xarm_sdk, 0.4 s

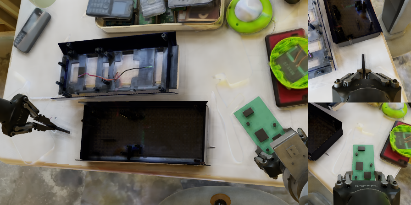R 260 -175 10, 42 29 -86, 57 -82 0, 57. L 289 315 20, -10 -33 -94, -95 31 0, 7. Camera 150 -194 853, 21 29 -93, 4 -96 -29
right.set_servo_cartesian([260.3, -174.6, 10.2, -179.9, -30.4, 34.5])
right.set_gripper_position(474)
left.set_servo_cartesian([289.4, 314.6, 20.4, -179.8, -20.2, -107.9])
left.set_gripper_position(59)

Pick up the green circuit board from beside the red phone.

right.set_servo_cartesian([260.1, -174.3, 10.2, -179.9, -30.4, 34.5])
right.set_gripper_position(460)
left.set_servo_cartesian([290.4, 314.4, 15.0, -179.6, -20.1, -108.0])
left.set_gripper_position(0)
